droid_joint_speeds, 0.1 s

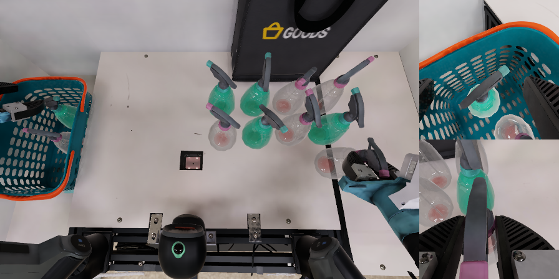R joints -59 40 -22 49 49 -70, 218 -368 154, 76 -13 -64, -17 -98 -1, 30. L joints 49 119 -88 -50 65 103, 409 510 94, 61 -36 -71, -50 -86 1, 94. Camera 140 -26 583, 28 1 -96, 1 -100 -1

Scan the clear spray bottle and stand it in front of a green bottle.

[-0.12, -0.01, 0.09, 0.09, 0.06, -0.18, 1.00, -0.04, 0.14, 0.14, -0.12, -0.20, 0.23, 0.01]
